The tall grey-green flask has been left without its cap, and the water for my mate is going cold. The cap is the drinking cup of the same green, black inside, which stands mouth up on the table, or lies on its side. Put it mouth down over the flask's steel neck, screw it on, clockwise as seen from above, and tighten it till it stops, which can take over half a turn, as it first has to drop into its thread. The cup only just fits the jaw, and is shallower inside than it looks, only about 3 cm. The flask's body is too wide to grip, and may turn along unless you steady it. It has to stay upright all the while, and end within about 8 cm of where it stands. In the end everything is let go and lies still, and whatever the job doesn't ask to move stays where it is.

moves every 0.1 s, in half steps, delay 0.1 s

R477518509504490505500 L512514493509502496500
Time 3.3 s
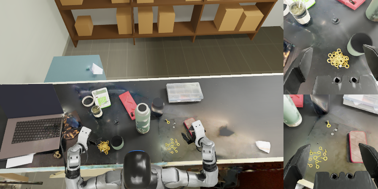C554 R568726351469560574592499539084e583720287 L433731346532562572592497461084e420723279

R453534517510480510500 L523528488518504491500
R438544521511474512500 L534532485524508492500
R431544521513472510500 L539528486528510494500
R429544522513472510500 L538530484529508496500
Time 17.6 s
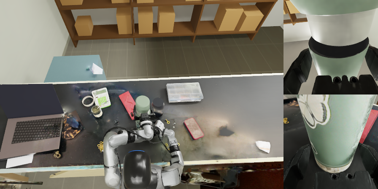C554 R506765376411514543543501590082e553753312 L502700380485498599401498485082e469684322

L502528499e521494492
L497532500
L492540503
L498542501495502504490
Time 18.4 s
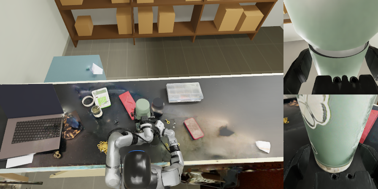C554 R506765376411515542543501590082e553753312 L502707380485497599401498485082e474684322

L501518502498518501490
L503510500500534503490
L507508500500544503490e452490498
L506510498500546503490e448494496
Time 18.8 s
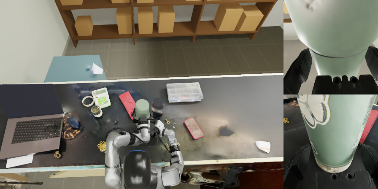C554 R506765376411515542543501590082e553753312 L502708380500497600400499500082e469684322

L506510498500546503490
L508510497498548504490
L506510495498546504490
L506510495499546506490
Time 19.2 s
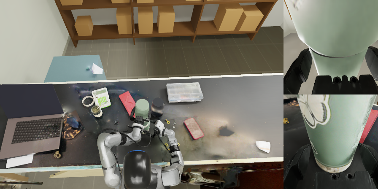C554 R506765376411515543543501590082e553753312 L503708380527497596404500527082e458684321

L508512494499546506490e429528498
L508514494498548504490e430534497
L511510494501548504490
L514510492499548506490
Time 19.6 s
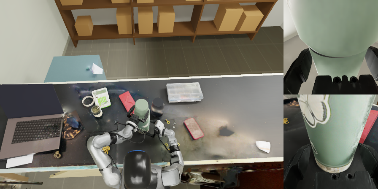C554 R506765376411514543543501590082e553753312 L502708380552497585415501552082e447688320

L514510492499548506490
L510510493498548504490
L508510494498546501490e476530505
L508510494496546501490e483530507
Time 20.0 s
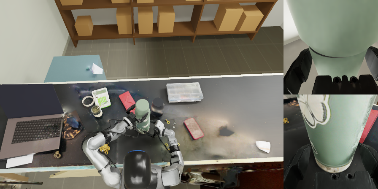C554 R506765376411515543543501590082e553753312 L504708380574496567433499574082e441692319

L508508494497546502490
L508508494498546504490
L506508495497546502490
L506508495497546502490
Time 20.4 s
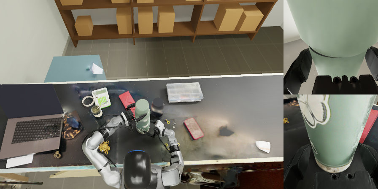C554 R506765376411515543543501590082e553753312 L504708379589497545455499589082e441696321

L504506495496546501490
L504506495497546500490
L505506494497546500490
L505506494498546501490
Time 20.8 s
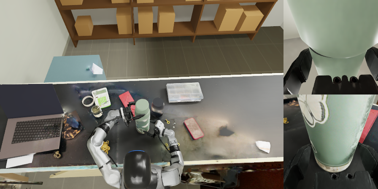C554 R507765376411515543544501590081e553753312 L505708379598496519481499598082e445700326

L505506494497530502490
L504504495496514501490
L504508495496506501490
L505508494496506501490
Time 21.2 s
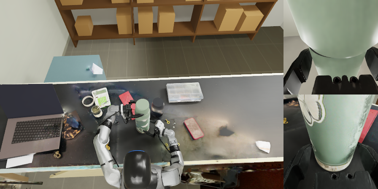C554 R507765376411515543544501590080e553753312 L505708379600497508492499600082e450704330

L507508492496504501490
L508508494
L510508493
L505506496
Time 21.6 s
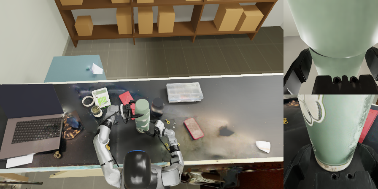C554 R507765376411515543544501590079e553753312 L505708379600497507493499600082e450704330

L505506496
L503504498
L503504498
L503504498
L503504498
L500504497
L500504497
L500504497
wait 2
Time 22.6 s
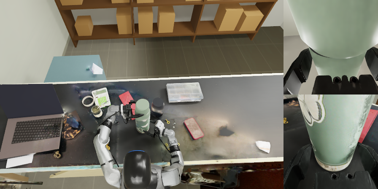C554 R507765376411515543544501590079e553753312 L505708379600497507493499600082e450704330

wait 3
L499504498500502500514
hold
hold
L496490508504496499500
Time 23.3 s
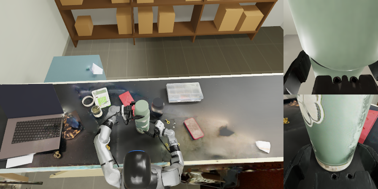C554 R506764375410514542542501591079e553753312 L506710377600498503497503600084e450704330

R502502503 L493488508506494498500
R504502505 L493488508506496498500
R504502505 L495482504506496498500
R505502504 L498478504
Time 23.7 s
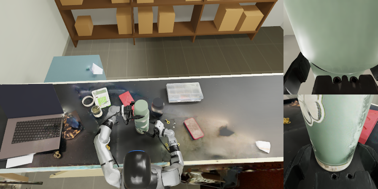C554 R506765375410514541542501591079e553753312 L506710378600498505496502600084e451704330

R504500505 L498456501
R502500503 L498436501
R504500502 L498420501
L498416501
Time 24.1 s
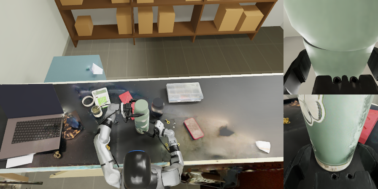C554 R506765375410514542542501591079e553753312 L506702378600499505495500600084e451701329

L488440501498486497500
L477462502498474497500
R501500502500500500514 L475486496496466498500
R501500502500500500506 L484502492496462501500
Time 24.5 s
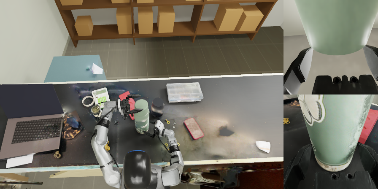C554 R506765375410514542542501591080e553753312 L502691378598496519481500598084e447694324

L486510488496460501500
R500500503 L488516484497460502500
R496500505 L491522482497460502500e450504450
R495500504 L489520478498458501500e456510453
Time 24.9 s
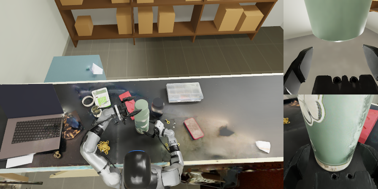C554 R506765375410514542542501591084e553753312 L498691377591497542458500591084e438690315

R494502502 L495514474500460500500
R494502502 L503510470501460502500
R494502502 L508518477501460502500
L511526482498458501500
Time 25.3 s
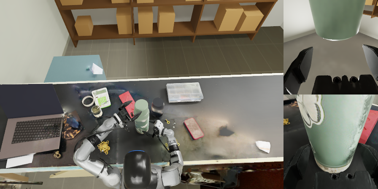C554 R505765376410514541542502591084e552752312 L495693373574497567433500574084e433691308

L515532487498458501500
L513530488500458500500
R498502501502500499495 L516528488501458502500
R500502500500502500495 L514524489502458499500
